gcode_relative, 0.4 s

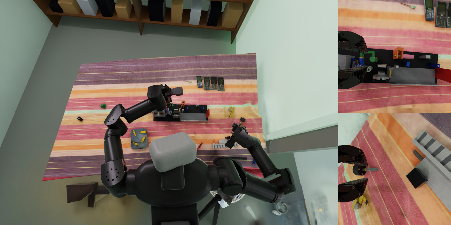R 310 -522 57, 36 -38 -85, 63 77 -8, 29. L 485 -16 159, 0 -26 -97, -100 2 -1, 29. Camera 66 0 1286, 30 0 -96, -5 -100 -2

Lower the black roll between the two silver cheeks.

T1 G91 G1 X4.0 Y-10.0 Z-14.9 A2.3 B-2.0 C0.9 S28.3
T2 G91 G1 X0.0 Y0.0 Z0.0 A0.0 B0.0 C0.0 S30.2
